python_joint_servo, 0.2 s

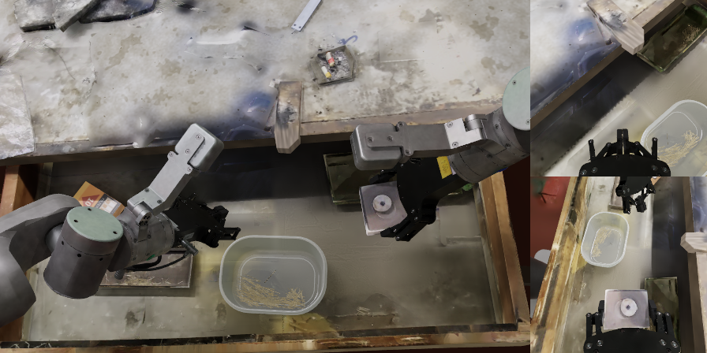R joints 81 42 -95 -92 42 23 53, 393 -30 139, -11 59 -80, 98 18 0, 65. L joints -97 74 125 -120 -88 30 11, 396 206 85, 45 -34 -82, -61 -79 0, 1. Camera 145 1 845, 37 17 -91, 6 -99 -16
right.servo_j([1.411, 0.728, -1.659, -1.612, 0.734, 0.398, 0.928])
right.gripper.move(0.065)
left.servo_j([-1.701, 1.292, 2.173, -2.094, -1.539, 0.526, 0.196])
left.gripper.move(0.001)

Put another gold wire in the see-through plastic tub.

right.gripper.move(0.024)
left.servo_j([-1.705, 1.295, 2.171, -2.099, -1.536, 0.523, 0.194])
left.gripper.move(0.000)
